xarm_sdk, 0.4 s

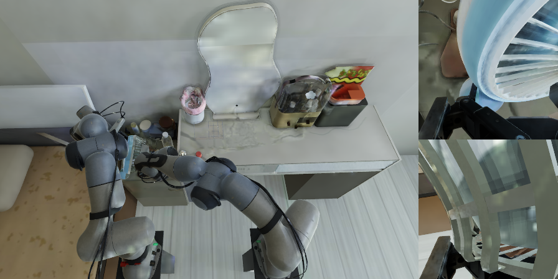R 465 387 72, 14 66 -74, 98 -17 3, 87. L 556 478 110, -32 -53 -79, -95 17 27, 87. Camera -122 -17 1369, 51 0 -86, -2 -100 -1
right.set_servo_cartesian([465.0, 387.5, 72.0, 177.7, -42.1, 81.7])
right.set_gripper_position(845)
left.set_servo_cartesian([555.6, 477.6, 110.3, 160.7, -33.7, -89.3])
left.set_gripper_position(839)

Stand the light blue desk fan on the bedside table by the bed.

right.set_servo_cartesian([492.6, 396.1, 70.8, 171.4, -43.6, 86.9])
right.set_gripper_position(848)
left.set_servo_cartesian([554.8, 476.1, 85.0, 160.9, -37.2, -89.7])
